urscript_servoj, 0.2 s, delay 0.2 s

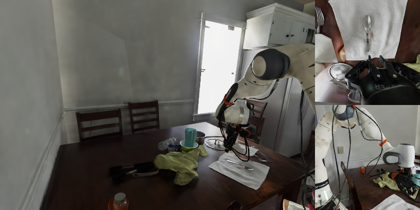R joints -32 31 -19 -116 23 148 -54, 386 -472 97, 6 -3 -100, 22 98 -1, 38. Camera 200 552 586, 59 -78 -21, -79 -61 3
servoj([-0.5573, 0.5481, -0.3259, -2.0321, 0.4064, 2.5823, -0.9448])
rq_move(145)

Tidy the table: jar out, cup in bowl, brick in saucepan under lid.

servoj([-0.4319, 0.5139, -0.3831, -1.9605, 0.3394, 2.5039, -0.6977])
